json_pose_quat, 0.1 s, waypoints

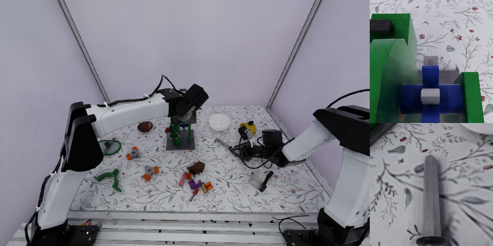R 368 -233 19, 52 67 -52, 66 -71 -25, 44. L 418 25 186, 70 3 -71, 5 -100 0, 10. Camera -74 2 598, 74 3 -67, 2 -100 -2
{"right": {"position": [0.368, -0.233, 0.019], "rotation": [0.278, -0.833, -0.261, -0.401], "gripper": 0.044}, "left": {"position": [0.418, 0.025, 0.186], "rotation": [0.009, -0.925, -0.021, -0.379], "gripper": 0.010}}

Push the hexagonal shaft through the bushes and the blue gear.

{"right": {"position": [0.368, -0.233, 0.018], "rotation": [0.278, -0.834, -0.260, -0.399], "gripper": 0.000}, "left": {"position": [0.415, 0.025, 0.184], "rotation": [0.008, -0.926, -0.021, -0.376], "gripper": 0.000}}
